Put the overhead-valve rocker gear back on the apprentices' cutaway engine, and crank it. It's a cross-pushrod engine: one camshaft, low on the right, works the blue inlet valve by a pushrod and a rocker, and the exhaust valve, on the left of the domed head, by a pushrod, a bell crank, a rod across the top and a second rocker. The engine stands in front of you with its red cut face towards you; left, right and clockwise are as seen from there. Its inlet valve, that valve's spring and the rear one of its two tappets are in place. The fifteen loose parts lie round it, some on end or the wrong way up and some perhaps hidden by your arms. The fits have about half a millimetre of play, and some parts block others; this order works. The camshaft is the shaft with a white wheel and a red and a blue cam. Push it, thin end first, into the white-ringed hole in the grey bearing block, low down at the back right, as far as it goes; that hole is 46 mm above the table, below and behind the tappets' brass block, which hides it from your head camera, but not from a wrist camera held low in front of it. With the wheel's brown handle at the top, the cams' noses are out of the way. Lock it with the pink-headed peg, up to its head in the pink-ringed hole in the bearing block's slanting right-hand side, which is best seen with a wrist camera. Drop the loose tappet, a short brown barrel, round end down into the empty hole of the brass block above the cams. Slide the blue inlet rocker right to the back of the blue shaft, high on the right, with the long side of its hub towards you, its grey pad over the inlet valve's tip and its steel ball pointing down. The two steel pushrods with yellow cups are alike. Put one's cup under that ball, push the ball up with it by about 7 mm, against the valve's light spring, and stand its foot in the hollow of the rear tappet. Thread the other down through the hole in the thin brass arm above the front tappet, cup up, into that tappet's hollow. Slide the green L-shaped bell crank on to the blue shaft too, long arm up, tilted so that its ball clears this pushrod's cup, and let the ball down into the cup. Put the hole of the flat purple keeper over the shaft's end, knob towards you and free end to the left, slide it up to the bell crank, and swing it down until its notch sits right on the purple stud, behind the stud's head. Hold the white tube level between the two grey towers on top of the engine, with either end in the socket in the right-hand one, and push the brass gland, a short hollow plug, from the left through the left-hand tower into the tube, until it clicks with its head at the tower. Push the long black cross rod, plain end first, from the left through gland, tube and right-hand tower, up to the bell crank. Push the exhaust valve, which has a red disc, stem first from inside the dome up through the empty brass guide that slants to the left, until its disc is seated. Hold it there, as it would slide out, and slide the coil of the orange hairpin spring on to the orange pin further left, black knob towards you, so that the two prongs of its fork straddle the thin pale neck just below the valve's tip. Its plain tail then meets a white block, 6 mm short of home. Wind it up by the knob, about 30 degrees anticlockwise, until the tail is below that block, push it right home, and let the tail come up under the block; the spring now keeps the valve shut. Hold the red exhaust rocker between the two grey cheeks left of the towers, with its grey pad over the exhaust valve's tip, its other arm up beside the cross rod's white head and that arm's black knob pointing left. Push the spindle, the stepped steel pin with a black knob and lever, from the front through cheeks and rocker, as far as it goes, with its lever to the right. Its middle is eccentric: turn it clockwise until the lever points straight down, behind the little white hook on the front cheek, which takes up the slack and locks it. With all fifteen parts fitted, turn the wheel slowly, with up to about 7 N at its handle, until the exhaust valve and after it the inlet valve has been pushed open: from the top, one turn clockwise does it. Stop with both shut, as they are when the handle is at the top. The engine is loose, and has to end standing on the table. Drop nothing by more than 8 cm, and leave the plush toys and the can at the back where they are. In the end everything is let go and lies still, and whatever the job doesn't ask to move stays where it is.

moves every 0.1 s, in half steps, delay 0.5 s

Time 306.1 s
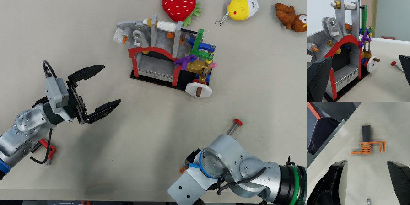C568 R524654269491599491430500572050e569604253 L479623312589489545545499411081e413623254

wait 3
R498520500502500500483
R496536500502500500483
R498540498502500500491
R500534500
R500530498
